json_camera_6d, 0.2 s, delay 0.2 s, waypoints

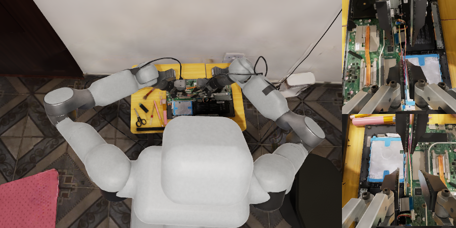R 111 -97 1273, -57 27 77, -5 -95 30, 27. L 74 -95 1274, 57 23 79, 4 95 -31, 4. Camera 1285, 0 -30 -95
{"right": {"position": [0.111, -0.097, 1.273], "rotation": [-0.817, -0.136, -0.561, -0.048, -0.952, 0.301], "gripper": 0.027}, "left": {"position": [0.074, -0.095, 1.274], "rotation": [0.821, -0.205, -0.533, 0.038, 0.951, -0.307], "gripper": 0.004}}

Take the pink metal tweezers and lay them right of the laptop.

{"right": {"position": [0.110, -0.095, 1.278], "rotation": [-0.817, -0.147, -0.558, -0.038, -0.951, 0.306], "gripper": 0.000}, "left": {"position": [0.074, -0.095, 1.274], "rotation": [0.821, -0.211, -0.531, 0.047, 0.951, -0.305], "gripper": 0.000}}
